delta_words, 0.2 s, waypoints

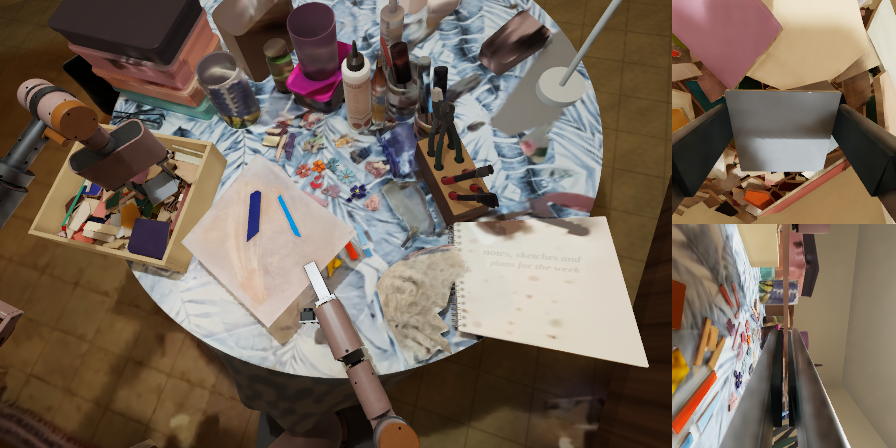R -110 627 128, -44 0 90, 0 -100 0, 2. L -474 666 342, -1 100 1, 83 0 56, 66. Camera 734, -10 94 32, 99 11 0

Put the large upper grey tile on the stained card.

R right 0 tipaway 0 close 2 L right 3 up 3 near 4 tipaway 0 close 21
